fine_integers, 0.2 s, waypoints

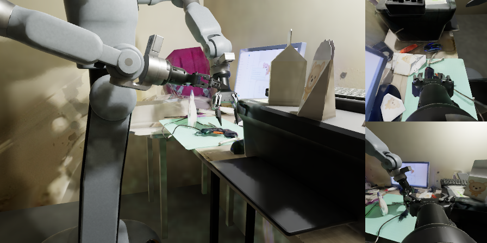R 305 -216 272, 96 16 -24, 17 -99 2, 102. L 405 -106 126, 0 -42 -91, -100 0 0, 64. Camera -35 -968 343, 28 93 -22, 96 -29 -1
30540,-21633,27150,-23963,-2206,-18766,10180,40465,-10638,12636,19851,-19812,4374,6443

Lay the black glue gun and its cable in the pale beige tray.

30541,-21633,27151,-23963,-2206,-18766,10180,40665,-11983,10503,19823,-19834,4396,6446
